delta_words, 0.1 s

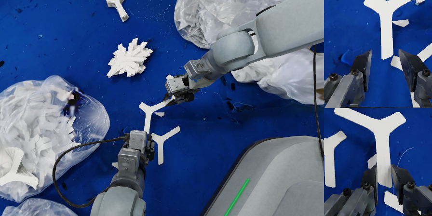R 11 696 174, -54 80 -25, -41 0 91, 19. L -60 668 64, 7 81 59, 99 -1 -12, 35. Camera 758, 0 98 22, 100 0 0

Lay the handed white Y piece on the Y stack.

R right 18 down 2 away 23 close 7 L right 12 down 1 near 10 tipaway 1 ccw 1 open 1
